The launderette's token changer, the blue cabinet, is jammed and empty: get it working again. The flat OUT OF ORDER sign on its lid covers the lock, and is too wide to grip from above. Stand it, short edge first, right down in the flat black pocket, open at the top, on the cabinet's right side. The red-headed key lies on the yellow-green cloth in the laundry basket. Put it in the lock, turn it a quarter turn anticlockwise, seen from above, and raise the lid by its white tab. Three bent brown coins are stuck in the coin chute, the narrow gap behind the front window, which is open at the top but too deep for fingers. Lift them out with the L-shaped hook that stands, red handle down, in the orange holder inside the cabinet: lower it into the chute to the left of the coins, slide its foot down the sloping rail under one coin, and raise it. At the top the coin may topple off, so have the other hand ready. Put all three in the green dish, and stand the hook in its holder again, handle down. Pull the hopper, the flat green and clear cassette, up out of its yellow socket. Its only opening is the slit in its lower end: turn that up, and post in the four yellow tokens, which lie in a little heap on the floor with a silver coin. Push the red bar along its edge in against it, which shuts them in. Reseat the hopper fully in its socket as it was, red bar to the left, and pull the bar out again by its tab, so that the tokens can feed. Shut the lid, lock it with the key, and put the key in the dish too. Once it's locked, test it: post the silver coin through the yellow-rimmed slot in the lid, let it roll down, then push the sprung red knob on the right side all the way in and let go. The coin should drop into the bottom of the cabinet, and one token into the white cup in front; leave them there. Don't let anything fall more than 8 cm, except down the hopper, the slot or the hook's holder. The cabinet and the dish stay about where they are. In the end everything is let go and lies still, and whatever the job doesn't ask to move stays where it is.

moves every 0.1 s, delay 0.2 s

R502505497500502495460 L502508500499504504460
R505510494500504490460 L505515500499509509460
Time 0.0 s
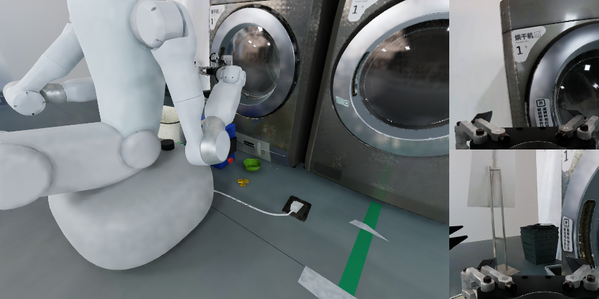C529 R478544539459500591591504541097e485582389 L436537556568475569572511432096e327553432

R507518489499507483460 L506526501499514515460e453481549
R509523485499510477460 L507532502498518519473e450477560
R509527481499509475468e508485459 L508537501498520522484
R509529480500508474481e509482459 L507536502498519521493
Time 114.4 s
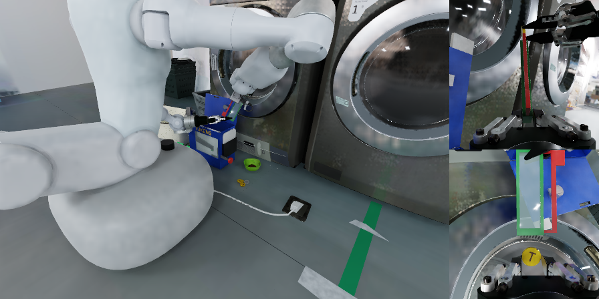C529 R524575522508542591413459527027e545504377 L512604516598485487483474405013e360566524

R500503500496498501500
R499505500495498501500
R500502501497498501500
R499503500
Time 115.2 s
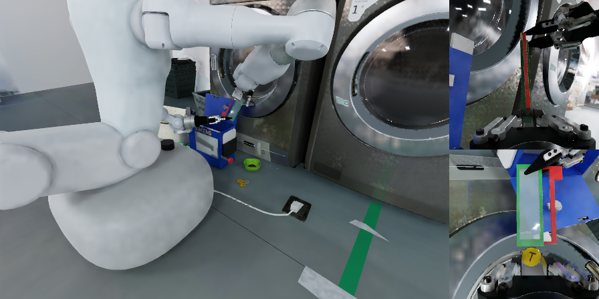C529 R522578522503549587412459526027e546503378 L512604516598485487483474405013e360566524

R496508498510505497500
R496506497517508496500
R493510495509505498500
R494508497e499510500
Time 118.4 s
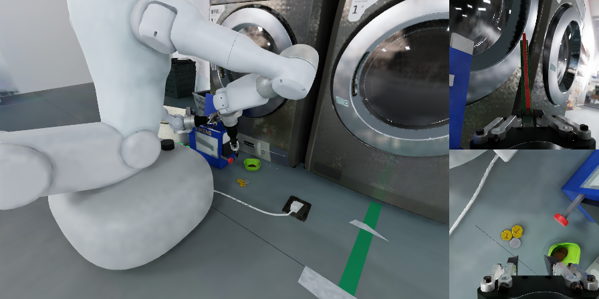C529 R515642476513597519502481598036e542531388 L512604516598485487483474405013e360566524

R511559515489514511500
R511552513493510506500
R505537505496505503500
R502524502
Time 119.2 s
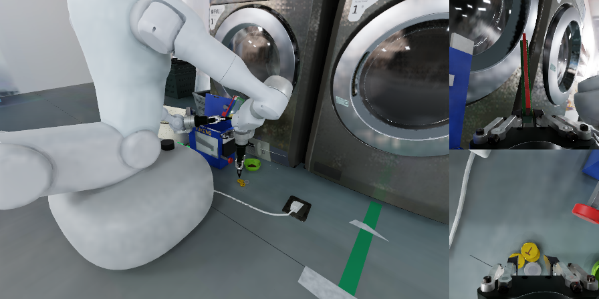C529 R519671481499600499523501597036e535548405 L512604516598485487483474405013e360566524

R500508500
R500515500
R500520498
R500521498
R500517499
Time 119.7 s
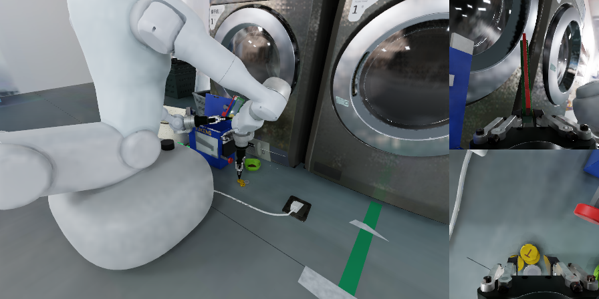C529 R519676481499600500523501597036e534550406 L512604516598485487483474405013e360566524

R500512499
R501505500
R500502499
hold
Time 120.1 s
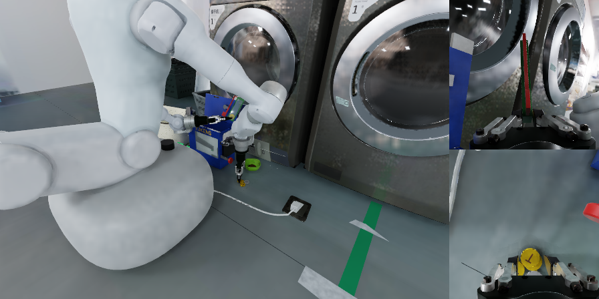C529 R519681481499600499523501597036e532552408 L512604516598485487483474405013e360566524

hold
R500501499499500500495
R500501499499500500495
R501500500500500500490
R501500500500500500490
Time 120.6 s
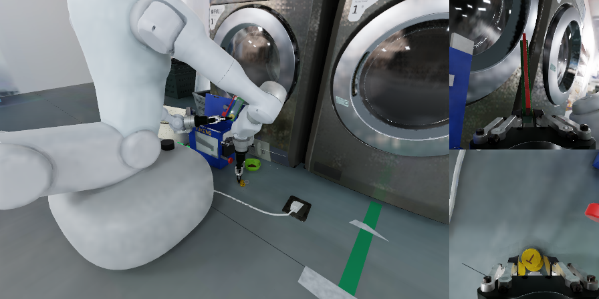C529 R519681481499600499523501597033e532553408 L512604516598485487483474405013e360566524

R501500500500500500490
R501500500500500500490
R501500500500500500495
R500500500500500500495
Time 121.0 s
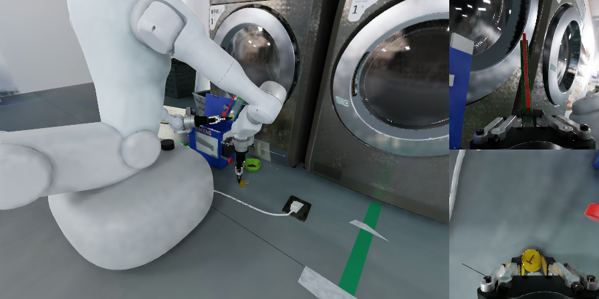C529 R519681481499600499523501597027e532552408 L512604516598485487483474405013e360566524

R501490500501499499495
R502481500501498498505
R506480499506489494500
R509484498510480490500
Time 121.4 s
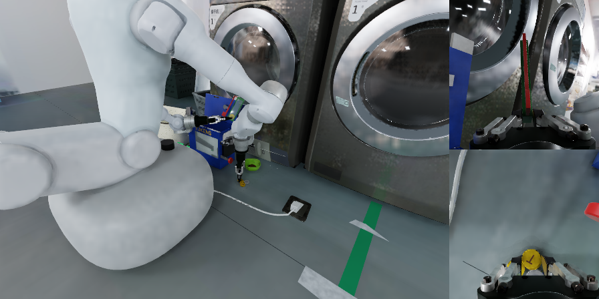C529 R520678480500600499522501598027e533550406 L512604516598485487483474405013e360566524

R507489491511478490500
R507490493511478490500
R509491491510478489500
R508491491511478489500
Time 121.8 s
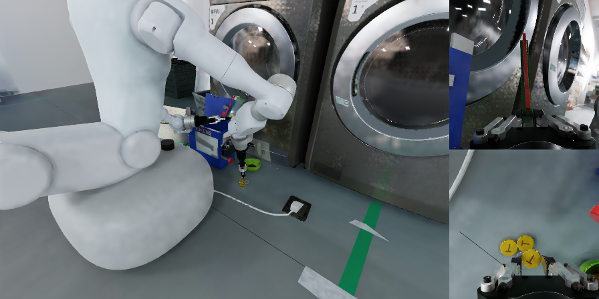C529 R525672480513597519490483598027e537544397 L512604516598485487483474405013e360566524

R507492492510480491500
R506494490507483492500
R504497493505489494500
R501498495503493497500
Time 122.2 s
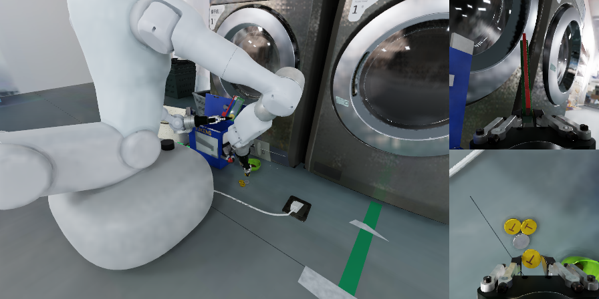C529 R529669479519591538459472587027e539539389 L512604516598485487483474405013e360566524

R499499498502496499500
hold
hold
hold
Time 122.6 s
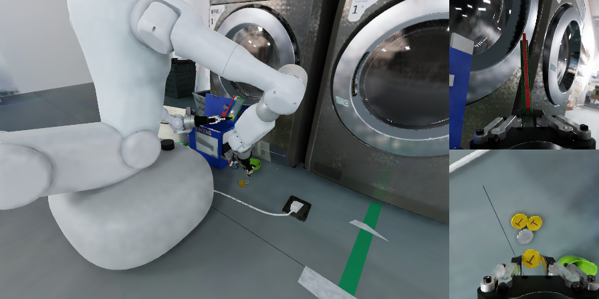C529 R530668477519589542453471583027e539537386 L512604516598485487483474405013e360566524

hold
R498487499502499499500
R497475498504498497500
R496454495507496495500
R493439493510494494500
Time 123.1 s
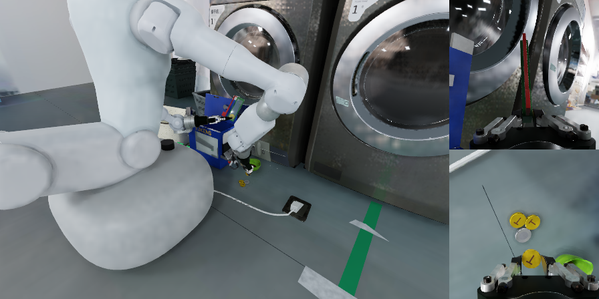C529 R529664477521587545451470582027e540533382 L512604516598485487483474405013e360566524

R493431493511494494500
R493431495511494494500
R495432504512494494500
R495433511512494494500
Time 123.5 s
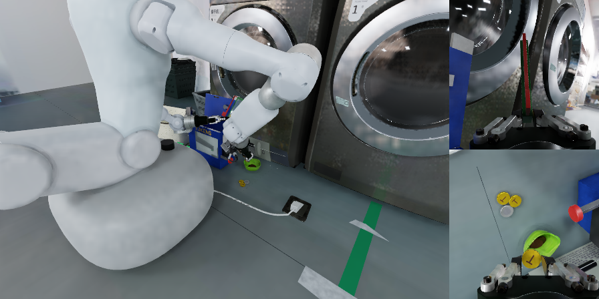C529 R527638476523577560440463571027e540521370 L512604516598485487483474405013e360566524

R497435522512494493500
R498437531512494493500
R499439538512494493500
R499441541512494493500e498500496
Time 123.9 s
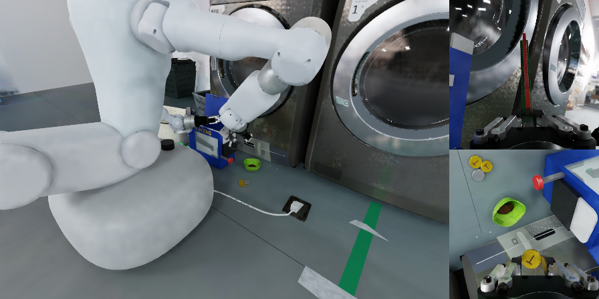C529 R525612484524564573430458558027e537512361 L512604516598485487483474405013e360566524

R499442542512494493500e499503499
R500440542513494493500
R499440543513493493500
R498442543512493493500
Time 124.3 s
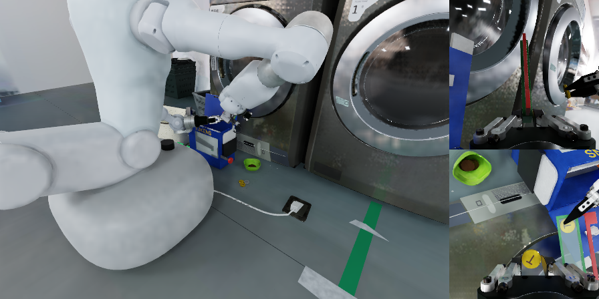C529 R525589500522548585422457545027e537511361 L512604516598485487483474405013e360566524

R501458545512494493500
R503473548511494494500
R506491536507496496500
R505495525505498497500
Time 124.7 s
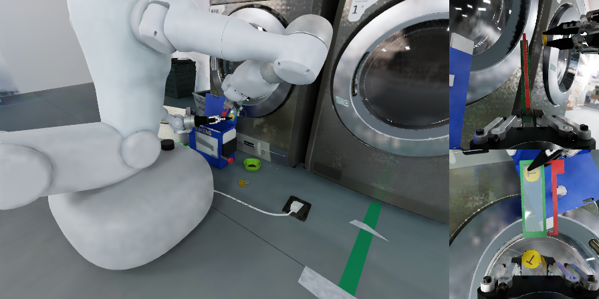C529 R524573517517532593414458530027e540514366 L512604516598485487483474405013e360566524

R503499512
R501499505
R502498501
R501498501
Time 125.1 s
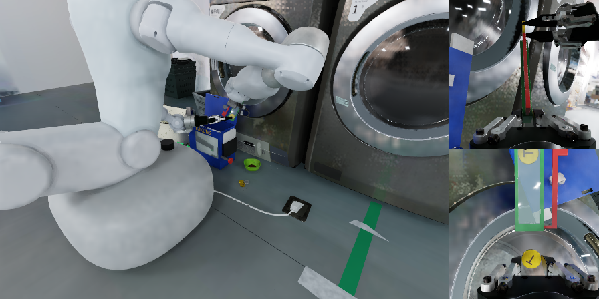C529 R525572523516528595413459527027e542518372 L512604516598485487483474405013e360566524

R502498501
R502498501
R501499501
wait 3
R499503500496498501500
R498506499492496502500
R499502499494497502500
R499503498494497502500
